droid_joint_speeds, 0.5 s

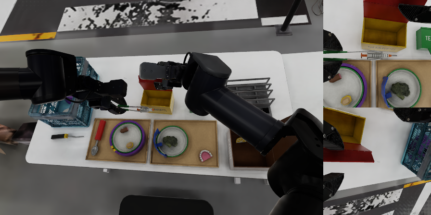R joints -52 -40 64 -94 -5 29 33, 577 -67 193, 46 52 -72, 87 -11 47, 42. L joints -103 30 -124 -101 59 43 -19, 463 78 165, 12 -22 -97, -99 3 -13, 18. Camera 143 -205 858, 41 16 -90, 4 -99 -16

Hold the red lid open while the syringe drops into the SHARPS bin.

[0.00, 0.00, 0.00, 0.00, 0.00, 0.00, 0.00, 0.57, 0.14, -0.23, -0.04, 0.56, -0.29, -0.42, -0.32, 1.00]
